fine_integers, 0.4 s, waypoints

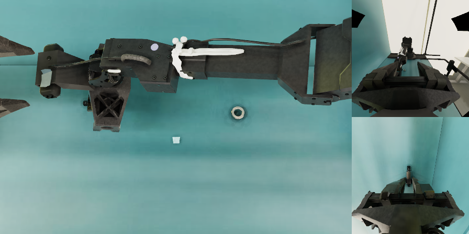R 75 126 16, 0 21 -98, 100 1 0, 20. L 6 181 318, 3 -100 7, -100 -3 1, 63. Camera -187 -6 799, 29 0 -96, 1 -100 1
7527,12586,1610,-20988,-21193,-2310,1999,595,18096,31834,11811,-11427,12561,6260

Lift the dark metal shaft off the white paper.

3224,8509,6101,-20116,-20630,-3710,0,586,18095,31843,11799,-11429,12566,6260
